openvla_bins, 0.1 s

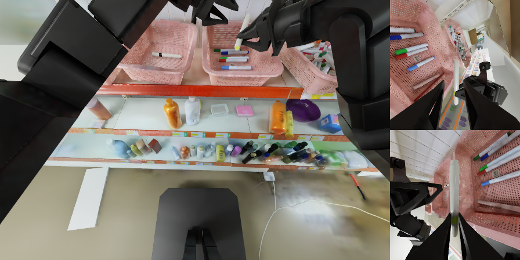R 129 -251 335, -63 -26 73, 61 43 67, 13. L 94 -319 338, 90 15 41, 43 -10 -90, 37. Base. Camera 338, 0 -50 -87

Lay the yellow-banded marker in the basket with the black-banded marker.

128 128 128 128 128 128 0 129 129 128 128 129 128 97 128 128 128
